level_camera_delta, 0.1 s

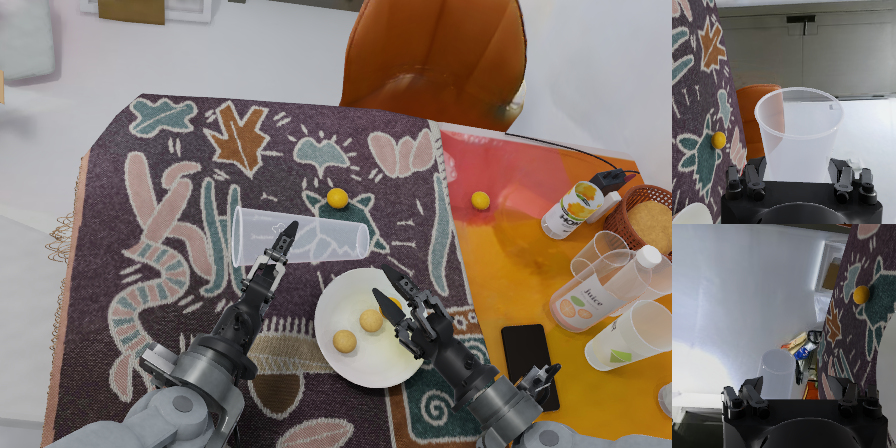R 238 699 360, -63 9 77, 14 99 0, 75. L 103 679 397, 39 1 92, 3 -100 0, 68. Camera 868, 21 83 52, 97 -24 0

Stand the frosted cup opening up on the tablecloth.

R503508535507491474501 L492504498501504520494
